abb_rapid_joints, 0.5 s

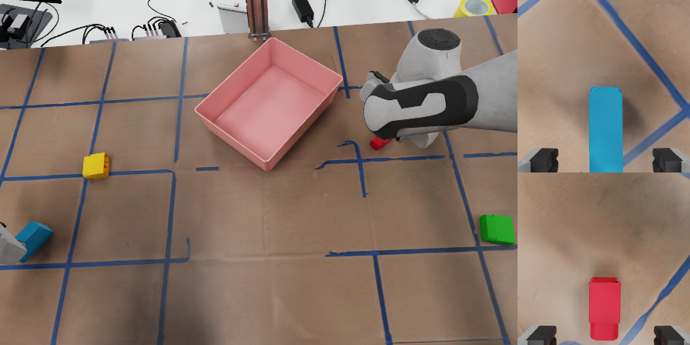R joints 4 38 2 -111 -1 148 103, 611 -311 77, -1 1 -100, -79 -61 0, 64. L joints 12 17 15 -150 -18 165 127, 367 586 91, 1 -1 -100, -62 -79 0, 63. Camera 170 -18 804, 42 4 -91, -2 -100 -6
T_ROB_R: MoveAbsJ [3.8,37.6,1.7,-111.1,-0.6,148.2,103.0], vmax, fine, tool0;
T_ROB_R: g_MoveTo 64.0;
T_ROB_L: MoveAbsJ [12.1,16.7,14.9,-149.9,-17.8,165.4,126.8], vmax, fine, tool0;
T_ROB_L: g_MoveTo 63.0;

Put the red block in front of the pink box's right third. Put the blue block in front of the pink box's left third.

T_ROB_R: MoveAbsJ [4.5,39.7,1.1,-109.5,-0.8,148.9,104.1], vmax, fine, tool0;
T_ROB_L: g_MoveTo 64.3;
